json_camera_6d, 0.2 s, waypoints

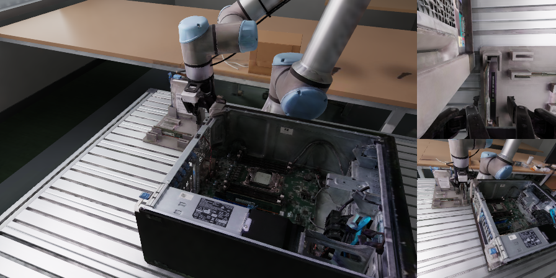R -6 -53 981, 10 73 68, -93 -18 33, 45. Camera 604, 1 -81 -59
{"arm": {"position": [-0.006, -0.053, 0.981], "rotation": [-0.360, 0.658, -0.661, -0.928, -0.179, 0.328], "gripper": 0.045}}

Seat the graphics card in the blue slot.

{"arm": {"position": [-0.007, -0.052, 0.982], "rotation": [-0.360, 0.658, -0.661, -0.928, -0.178, 0.329], "gripper": 0.005}}
